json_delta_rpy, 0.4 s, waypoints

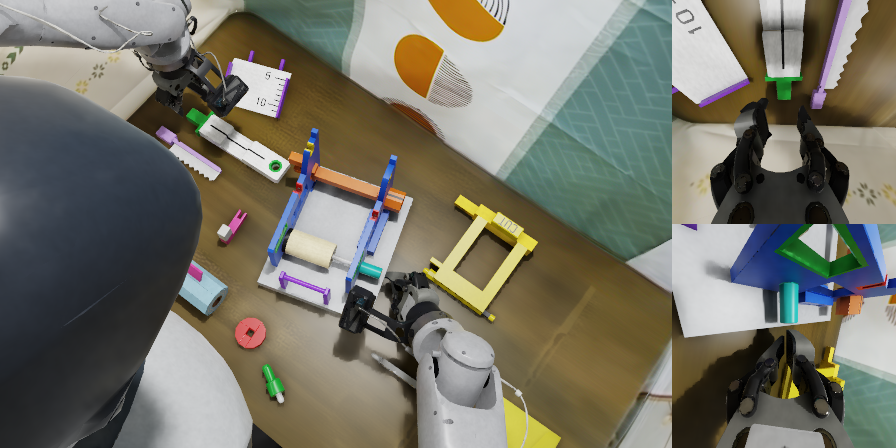R 410 -130 29, 45 62 -64, 73 15 66, 2. L 469 356 60, 0 0 -100, -100 1 0, 37. Camera 113 -203 1105, 28 19 -94, 55 -83 0

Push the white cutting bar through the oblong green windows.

{"right": {"rotation": {"roll": -0.1, "pitch": 0.0, "yaw": 0.0}, "grip": 0.00}, "left": {"position": {"x": -0.5, "y": 0.6, "z": -42.5}, "rotation": {"roll": -0.4, "pitch": 0.5, "yaw": 0.5}, "grip": 0.31}}
